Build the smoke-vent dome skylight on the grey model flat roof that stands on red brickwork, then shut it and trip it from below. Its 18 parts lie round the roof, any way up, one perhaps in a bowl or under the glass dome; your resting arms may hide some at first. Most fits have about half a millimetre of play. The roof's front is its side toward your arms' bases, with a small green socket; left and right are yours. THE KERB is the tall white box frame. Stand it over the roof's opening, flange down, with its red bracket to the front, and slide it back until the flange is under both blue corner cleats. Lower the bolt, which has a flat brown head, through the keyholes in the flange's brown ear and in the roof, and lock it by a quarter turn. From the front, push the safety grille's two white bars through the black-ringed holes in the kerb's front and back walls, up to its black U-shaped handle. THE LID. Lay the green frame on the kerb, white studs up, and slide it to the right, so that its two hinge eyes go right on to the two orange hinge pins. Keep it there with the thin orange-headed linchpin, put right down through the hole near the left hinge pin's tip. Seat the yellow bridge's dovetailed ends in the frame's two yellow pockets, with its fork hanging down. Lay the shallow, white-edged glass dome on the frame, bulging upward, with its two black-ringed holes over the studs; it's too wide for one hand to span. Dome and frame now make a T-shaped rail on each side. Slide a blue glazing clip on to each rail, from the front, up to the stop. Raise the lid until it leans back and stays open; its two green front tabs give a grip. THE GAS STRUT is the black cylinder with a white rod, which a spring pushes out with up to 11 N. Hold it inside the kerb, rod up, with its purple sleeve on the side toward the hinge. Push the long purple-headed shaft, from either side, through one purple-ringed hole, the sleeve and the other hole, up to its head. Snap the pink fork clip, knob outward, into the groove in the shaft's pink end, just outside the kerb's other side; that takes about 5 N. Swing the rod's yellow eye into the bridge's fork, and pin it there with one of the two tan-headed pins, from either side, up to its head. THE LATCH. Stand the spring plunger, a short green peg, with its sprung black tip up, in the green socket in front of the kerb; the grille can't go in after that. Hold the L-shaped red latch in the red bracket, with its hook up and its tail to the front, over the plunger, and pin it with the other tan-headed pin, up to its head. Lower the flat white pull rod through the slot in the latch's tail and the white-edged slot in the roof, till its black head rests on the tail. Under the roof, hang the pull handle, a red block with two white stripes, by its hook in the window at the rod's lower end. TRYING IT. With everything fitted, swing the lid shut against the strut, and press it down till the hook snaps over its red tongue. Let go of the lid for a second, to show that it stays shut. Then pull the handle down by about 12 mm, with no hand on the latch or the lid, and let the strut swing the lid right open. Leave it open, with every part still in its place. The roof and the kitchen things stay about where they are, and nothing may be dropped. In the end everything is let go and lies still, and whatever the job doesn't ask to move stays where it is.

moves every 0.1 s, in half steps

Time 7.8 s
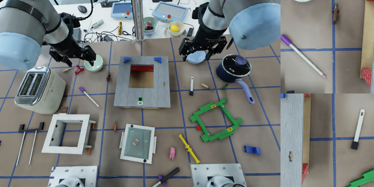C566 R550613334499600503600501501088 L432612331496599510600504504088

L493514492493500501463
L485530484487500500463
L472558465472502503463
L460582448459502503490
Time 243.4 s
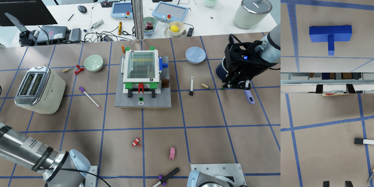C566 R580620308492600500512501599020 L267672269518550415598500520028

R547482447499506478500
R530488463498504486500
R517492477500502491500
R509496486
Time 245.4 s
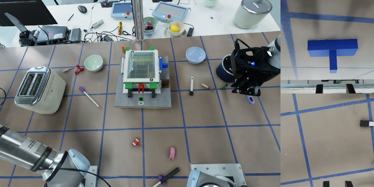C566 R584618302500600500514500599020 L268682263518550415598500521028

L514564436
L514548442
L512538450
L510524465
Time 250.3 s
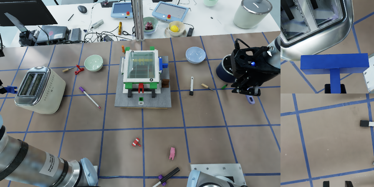C566 R584618302500600500514500599020 L338628311516585450588465468010

L716502596546546468490
L720502587547548469490
L723500580547550469490
L727498568548550467490
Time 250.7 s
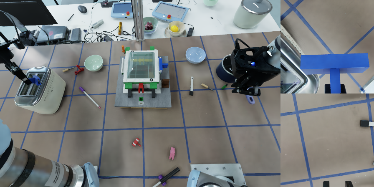C566 R584618302500600500514500599020 L364629322519591463575462445010

L728498560548552467490
L731496548546554466490
L734494538546554466490
L735492526546556466490
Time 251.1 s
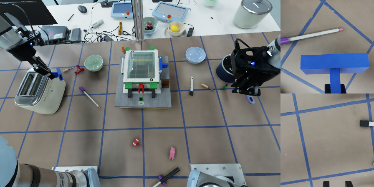C566 R584618302500600500514500599020 L391629329525594477555466424010

L738492516548556467490
L737490502549558466490
L737488493549558466490
L732490480549558466490
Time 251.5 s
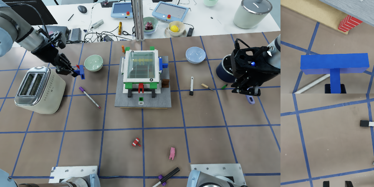C566 R584618302500600500514500599020 L419628331535593488531477408010

L726490470546558466490
L707500462543554469490
L689510458539550472490
L647532463531538477490
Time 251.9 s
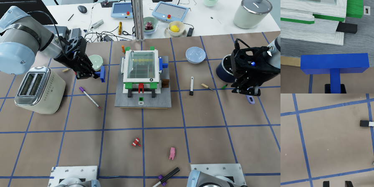C566 R584618302500600500514500599020 L445628327545589496508491401010

L612550468524530482490
L584560482516518490490
L566564495510512493490
L552556502506506496490
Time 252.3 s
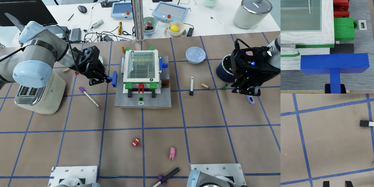C566 R584618302500600500514500599020 L456635325550587498498499400010

L544548509
L530534507
L520520505
L511512501
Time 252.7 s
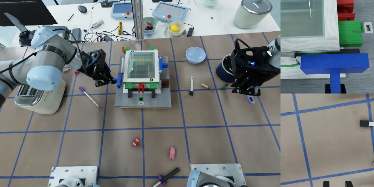C566 R584618302500600500514500599020 L460639326551586499497500400010

L507506499
L504504497
L504502497
hold
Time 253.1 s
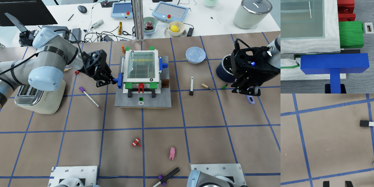C566 R584618302500600500514500599020 L461640326551586499497500400010

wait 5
L500498504
L502498510
L503498508
L503500508
L502502505
L500502504
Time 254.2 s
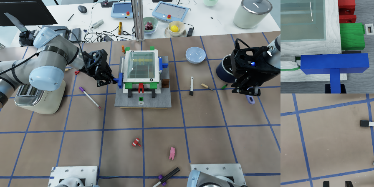C566 R584618302500600500514500599020 L461640327551586499497500400010

L500502504
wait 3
L501502503
L500502504
L502502505
L501500507
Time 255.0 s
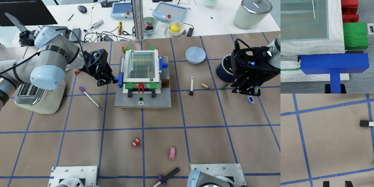C566 R584618302500600500514500599020 L461640328551586499497500400010

L501500507
L501500507
L499500506
L499500506
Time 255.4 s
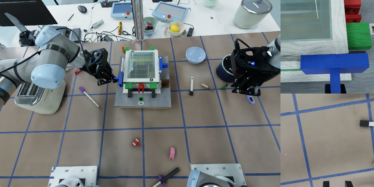C566 R584618302500600500514500599020 L461640329551586499497500400010

L499500506
L499500506
L501500507
L501500507
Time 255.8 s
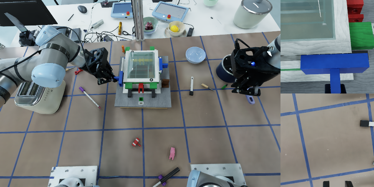C566 R584618302500600500514500599020 L461640329551586499497500400010

L501500507
L499498506
L499498506
L499498506
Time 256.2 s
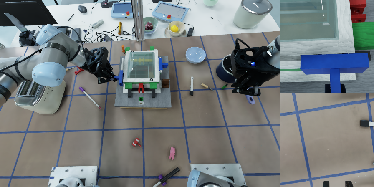C566 R584618302500600500514500599020 L462640330551586499497500400010

L499500506
L501500507
L499500506
L500500504
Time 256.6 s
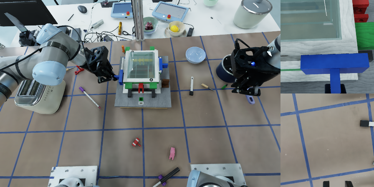C566 R584618302500600500514500599020 L461640331551586499497500400010

hold
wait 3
L501500512
L501500522
L502500534
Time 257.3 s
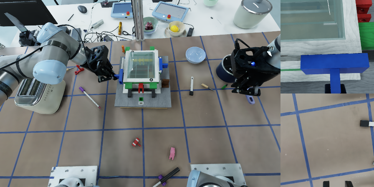C566 R584618302500600500514500599020 L462640333551586499497500400010

L502500538
L501500531
L501500521
L501500512
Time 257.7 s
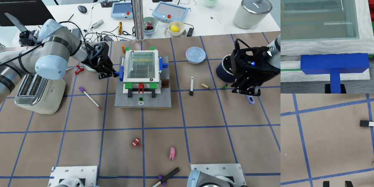C566 R584618302500600500514500599020 L462640337551586499497500400010

L500500504
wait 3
L501500512
L501500522
L501500531
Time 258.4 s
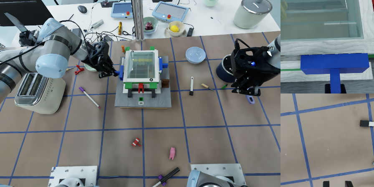C566 R584618302500600500514500599020 L462640338551586499497500400010

L501500536499498502490
L502500529
L501500521
L501500512
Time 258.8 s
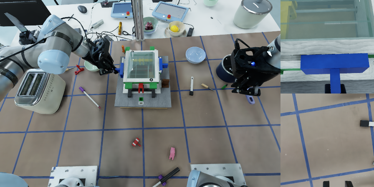C566 R584618302500600500514500599020 L462640342550586499498500400010

L500500504
hold
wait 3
L499500511
L501500522
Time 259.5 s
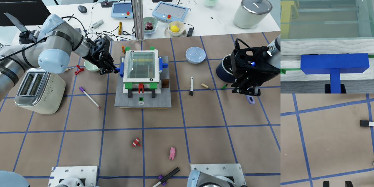C566 R584618302500600500514500599020 L462640342550587499498500400010

L501500531
L501500536
L500500529
L500500520
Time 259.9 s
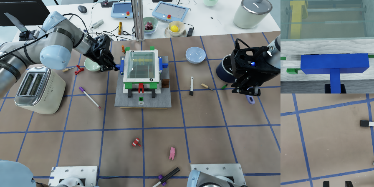C566 R584618302500600500514500599020 L462640346550587499498500400010

L499500511
L499500506
hold
hold
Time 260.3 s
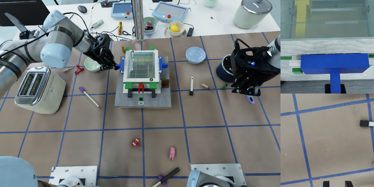C566 R584618302500600500514500599020 L462640348550587499498500400010

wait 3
L499500502
L501500503
L500500504
L501500507501502498490
L500500509
L500500509
L500500509
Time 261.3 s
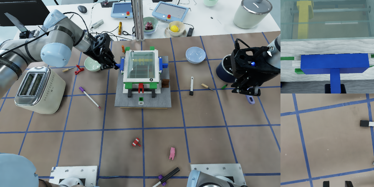C566 R584618302500600500514500599020 L462640348550586498497500400010

L499500506
L500498504
L500500500
hold
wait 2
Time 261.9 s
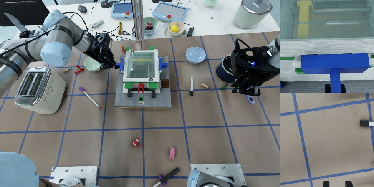C566 R584618302500600500514500599020 L462640349551586498497500400010

L500500500500500500514
L500498500500500500510
L500498500500500500510
L500500500500500500510
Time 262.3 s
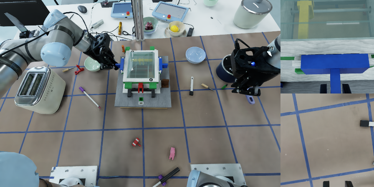C566 R584618302500600500514500599020 L462640349551586498497500400020

L491484500
L482468501
L468444503
L457426502
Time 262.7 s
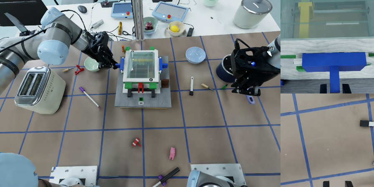C566 R584618302500600500514500599020 L460637349551586498497500400020

L470410493510512507500
L487398481518526513500
L513398462534548527500
L536400446548566535500
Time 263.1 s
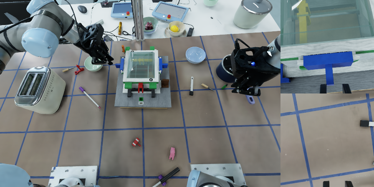C566 R584618302500600500514500599020 L458626347546589500487506401020

L554416432559584545500
L562430423567596551500
L564452419571602557500
L566470416571606560500
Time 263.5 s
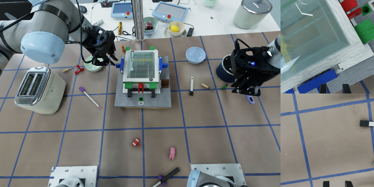C566 R584618302500600500514500599020 L465618338529595510449524417020

L562492414572606562500
L558506412572604564500
L551528414570598563500
L546542415566592562500
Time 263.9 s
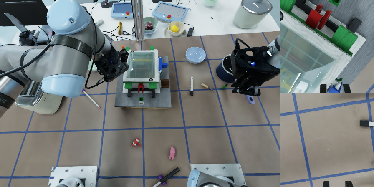C566 R584618302500600500514500599020 L473618328513595529414525456020

L536552418562582557500
L530558421554574554500
L520562428547560546500
L514566436539548540500
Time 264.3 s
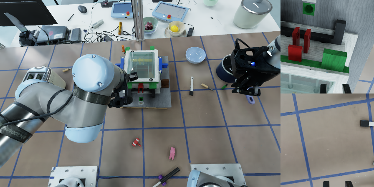C566 R584618302500600500514500599020 L476624320505588547402512487020

L509562451529534529500
L505556465521524521500
L502540477512514512500
L500526487508508506500
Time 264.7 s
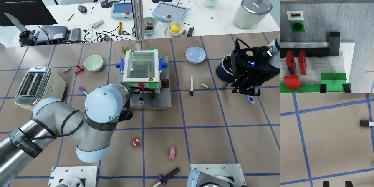C566 R584618302500600500514500599020 L477632314502582556400501502020

L499514493503504504500
L499508497
hold
hold
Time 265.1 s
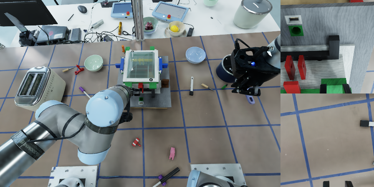C566 R584618302500600500514500599020 L477633313502582557400500504020

hold
L500500500500500500532
L501500498500500500532
L500514509500500500532
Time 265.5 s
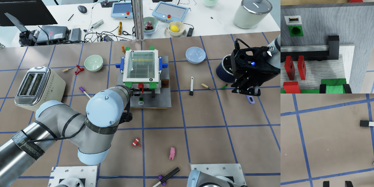C566 R584618302500600500514500599020 L477633313502582557400500504021

L501526518500500500531
L502542529500500500517
L500552538
L500552538
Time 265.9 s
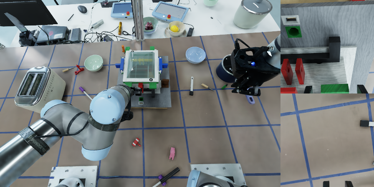C566 R584618302500600500514500599020 L478637316502582557400500504052

L500548533
L500534524
L501522516
L500512509
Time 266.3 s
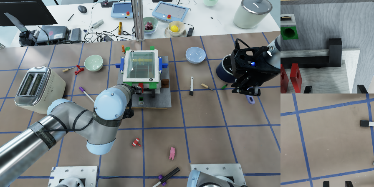C566 R584618302500600500514500599020 L478642319502582557400500504052

L500506504
hold
hold
hold
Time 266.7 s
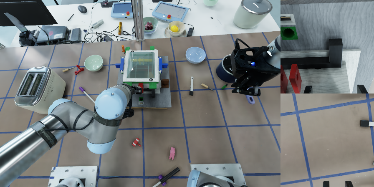C566 R584618302500600500514500599020 L478643320502582557400500504052

L500498500500500500460
L500498500500500500460
L500498500500500500460
hold
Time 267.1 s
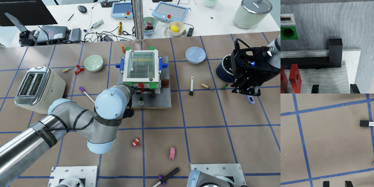C566 R584618302500600500514500599020 L478643320502582557400500504036

L500498500500500500463
L500498500500500500465
L500498500500500500466
L500498500500500500466
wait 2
L500488500
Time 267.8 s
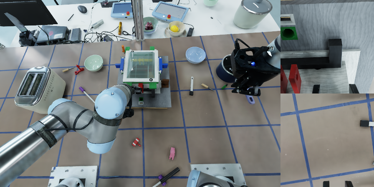C566 R584618302500600500514500599020 L478642319502582557400500504035

L499476502
L499456502
L500438504
L499414511
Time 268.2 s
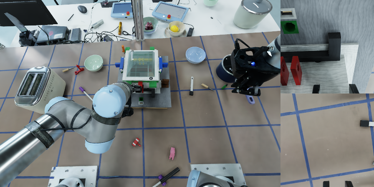C566 R584618302500600500514500599020 L478638320502582557400500504035

L501394518498500499490
L500382529
L500374538
L502374547496500498490
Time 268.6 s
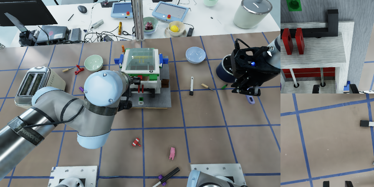C566 R584618302500600500514500599020 L478625323502583556400500504035

L501374555
L503378565
L501384573496500500490
L503392583
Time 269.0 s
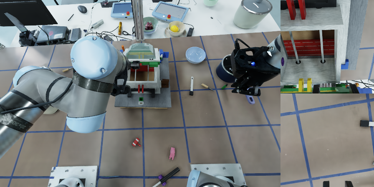C566 R584618302500600500514500599020 L478610330503583555400501504035

L503398589
L503406598
L503412603496500500490
L504420610
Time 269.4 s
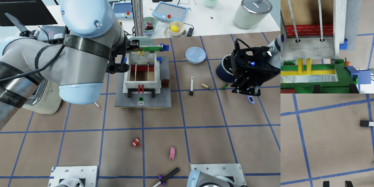C566 R584618302500600500514500599020 L478598341502584554400500504035

L503426616
L505436622
L505444626497500501490
L505454630
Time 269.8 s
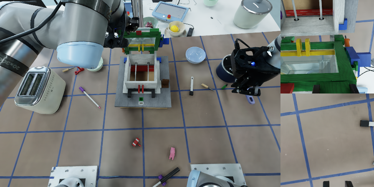C566 R584618302500600500514500599020 L479590356502585553400500504035

L505462632496500500490
L505474637
L505482637
L504494634
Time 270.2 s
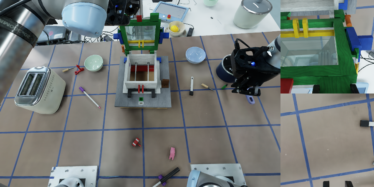C566 R584618302500600500514500599020 L479586371502586552400500504035

L504502630497500501490
L503510616
L503514603
L503516583
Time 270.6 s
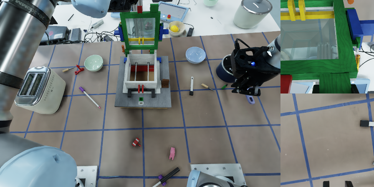C566 R584618302500600500514500599020 L480586386502586551400500504035

L502516567
L501512545
L500510529
L501508516
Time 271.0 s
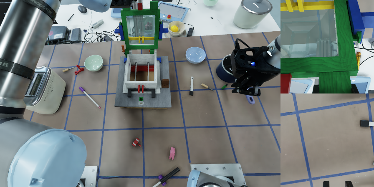C566 R584618302500600500514500599020 L480587392502586551400500504035

L500506509
L499504506
L500504504
L500504504
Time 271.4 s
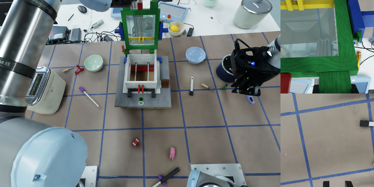C566 R584618302500600500514500599020 L480587392502586551400500504035

L499504502
hold
hold
hold
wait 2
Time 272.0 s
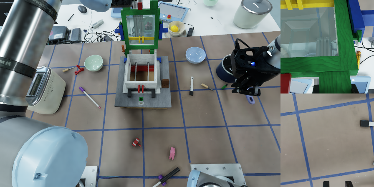C566 R584618302500600500514500599020 L480588393502586551400500504035

hold
hold
R520500500500506500500 L502500496498500499520
R537500502500510500500 L502500496498500499520
